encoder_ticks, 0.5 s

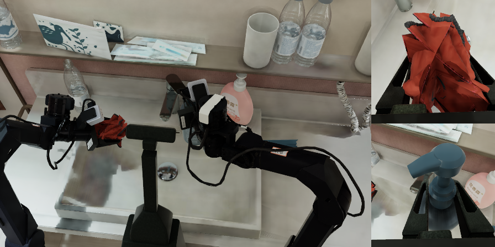R joints 65 84 -72 -6 -43 -4, 330 -63 355, 88 36 -31, 39 -92 3, 29. L joints -10 85 -41 -15 -40 46, 335 173 166, 43 -75 -51, -90 -40 -17, 60. Camera -261 -121 1092, 57 7 -82, 12 -99 -1
2783,3003,1225,1977,1557,2001,29,1938,3014,1581,1877,1588,2567,60

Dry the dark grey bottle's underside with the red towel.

2809,3007,1155,2024,1549,2002,0,1785,3082,1659,1610,1668,2419,20
